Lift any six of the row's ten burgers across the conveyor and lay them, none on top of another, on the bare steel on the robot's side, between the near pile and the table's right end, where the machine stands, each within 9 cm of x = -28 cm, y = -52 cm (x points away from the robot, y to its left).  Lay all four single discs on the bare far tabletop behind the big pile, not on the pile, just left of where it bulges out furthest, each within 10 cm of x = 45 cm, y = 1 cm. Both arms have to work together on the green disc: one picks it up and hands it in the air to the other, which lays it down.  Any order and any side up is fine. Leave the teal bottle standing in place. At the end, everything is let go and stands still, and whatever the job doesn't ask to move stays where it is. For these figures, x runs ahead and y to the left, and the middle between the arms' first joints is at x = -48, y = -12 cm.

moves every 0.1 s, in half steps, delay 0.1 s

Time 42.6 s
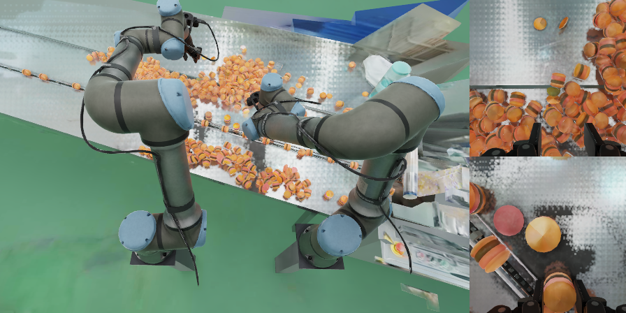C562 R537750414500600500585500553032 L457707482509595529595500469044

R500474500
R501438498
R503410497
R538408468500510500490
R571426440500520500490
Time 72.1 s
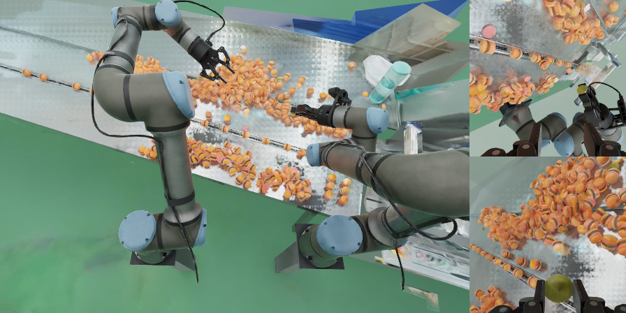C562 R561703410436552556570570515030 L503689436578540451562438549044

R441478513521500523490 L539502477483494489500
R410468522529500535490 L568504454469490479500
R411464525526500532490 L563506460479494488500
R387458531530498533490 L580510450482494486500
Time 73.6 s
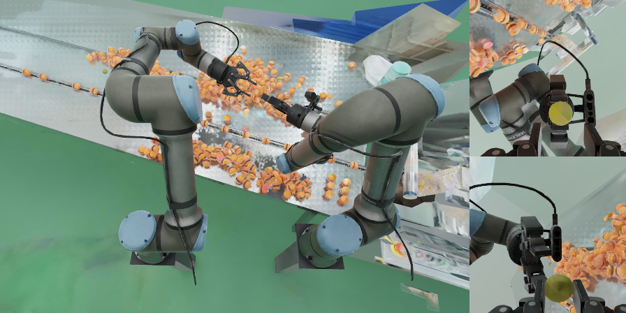C562 R533692418425510565544582538030 L524691423585516451549443566044

L546510475
L544510474
L537508476
L526504484
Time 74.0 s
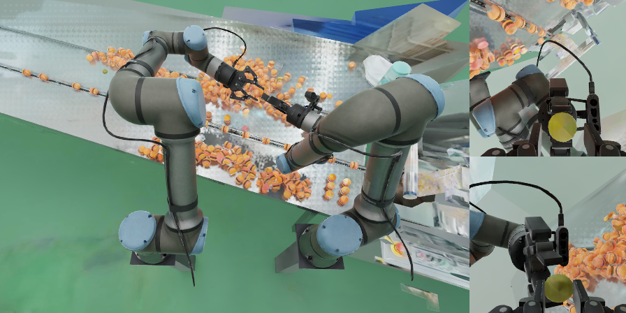C562 R533692418425510565544582538030 L531692419585516451549443566044

L520502486
L509500493
L506502496
L503500499500500500460
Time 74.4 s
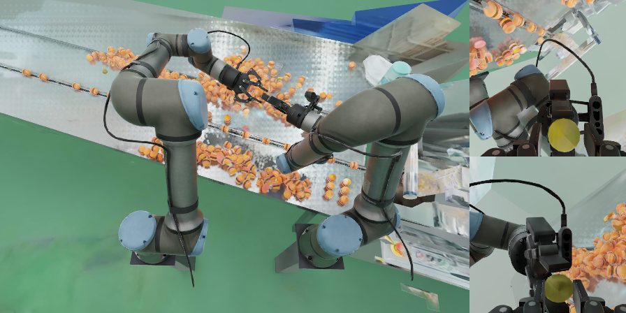C562 R533692418425510565544582538030 L534693417585516451549443566044

L501500498500500500460
L500500500500500500460
L500502500499500502470
L500502500499500502470
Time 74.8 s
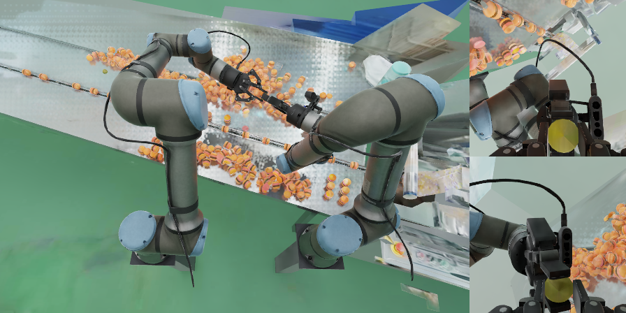C562 R533692418425510565544582538030 L534693417585516451549443566030

L501500498500500500470
L499500497
hold
R500502500498500499521
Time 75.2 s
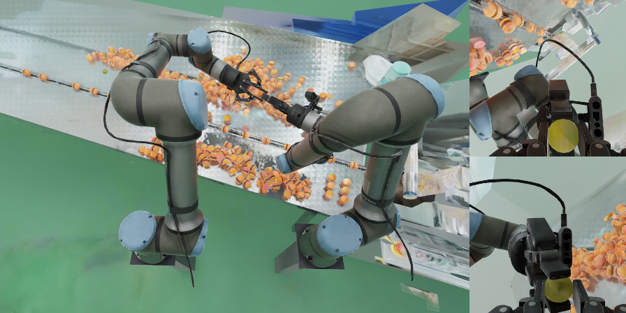C562 R533692418425510565544582538030 L534693417585517451549443566030

R500500500498500499521
R510500491500500500521
R520498482500500500515
R547496458499500497539 L489498506
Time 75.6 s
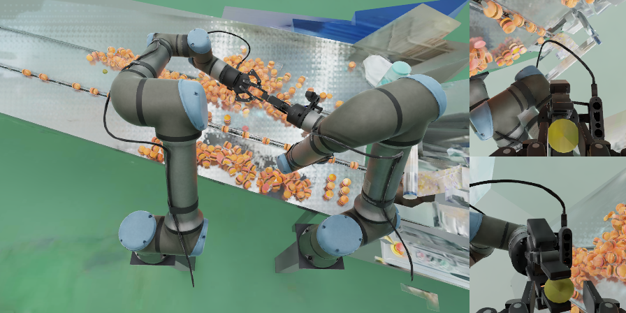C562 R533692417425510565544582538050 L534693417585517451549443566030

R568492441495500496537 L478496513
R588494429480504479537 L451494537505502504490
R566498446476504478524 L462498530
R565496450469506470510 L448498544507502505490
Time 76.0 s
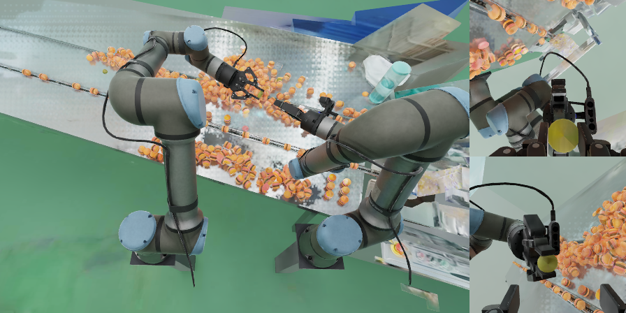C562 R545691407426520565550581532083 L529692420585518450550442565030

R551502462475504477500 L471502525
R561498459469506470500 L449512564517504511490
R551506462469504470500 L472514545513504510490
R563502460461506463500 L451522582526508517490
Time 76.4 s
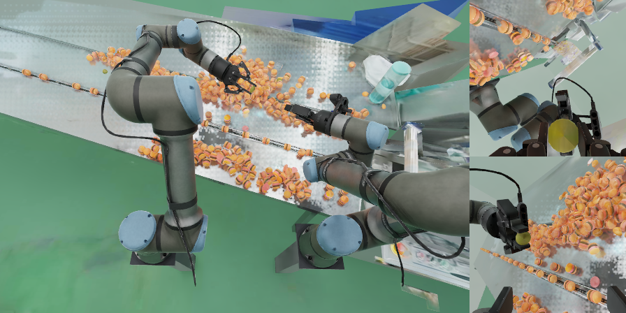C562 R557691399435547560566574513088 L521693429582527450555440558030

R557502458466506467500 L472514545513504510490
R566502457458508460500 L454526583529508520490
R554504461466506467500 L475518546516506513490
R568502454455506456500 L458526585532510521490
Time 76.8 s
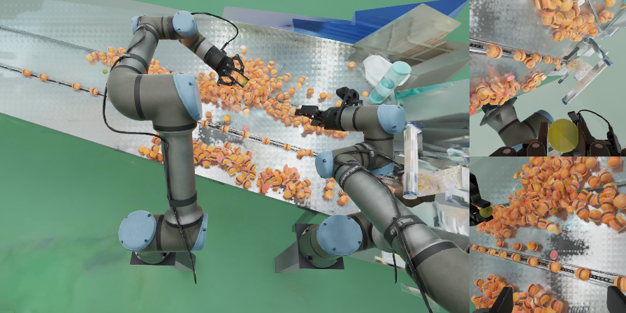C562 R567692392449571550580560495088 L516696438578539451561439549030

R549504463467504470500 L475518546519506512490
R574498448453508456500 L458528585536510523490
R593506438443510448500 L450534594543512528490
R611498425439510442500 L433542633560518539490
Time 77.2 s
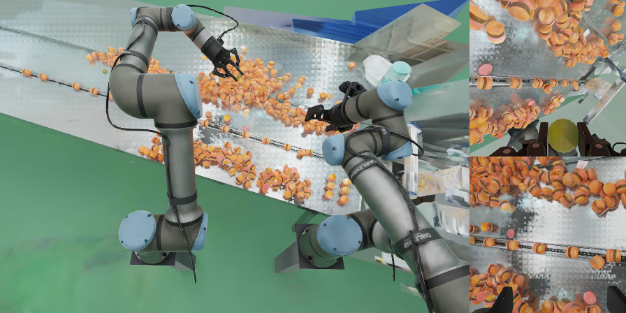C562 R579692384472591529591535479088 L509700451570556456571439534030

R602504432449508454500 L434542629560520539490
R571502451470504473500 L434542629561520541490
R549502468481504484500 L434542629561518541490
R520502486494500493500 L434542629562518539490
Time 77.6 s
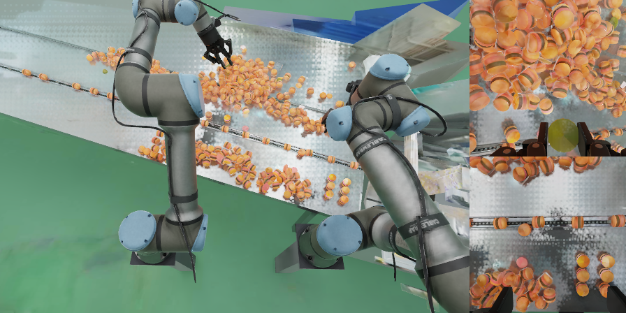C562 R595692373498600502595502469088 L497707474547585476588452502030

R509502495 L435540632558518538490
L434542629554518536490
L436542630551516535490
L438550624547514529490
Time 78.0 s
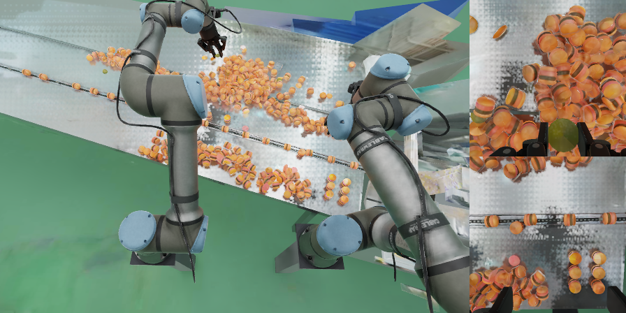C562 R597692371500600500595500469088 L485714498524597507595478479030

L442562619541512527490
L457594588526508517490
L467616562515506510490
L483616526505502504490
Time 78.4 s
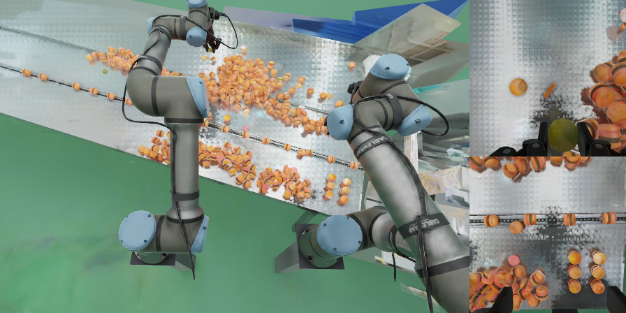C562 R597692371500600500595500469088 L475727518511595528595498469030

L492602510
L498574499
L502560501
L502540501
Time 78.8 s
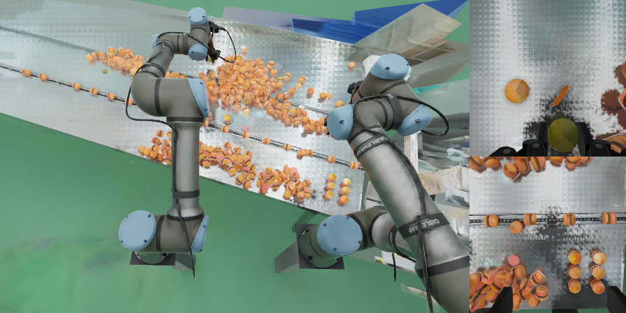C562 R597692371500600500595500469088 L474743520509595529595500468030

L501530498
L501518498500500500514
L501512498500500500513
L502506501500500500513
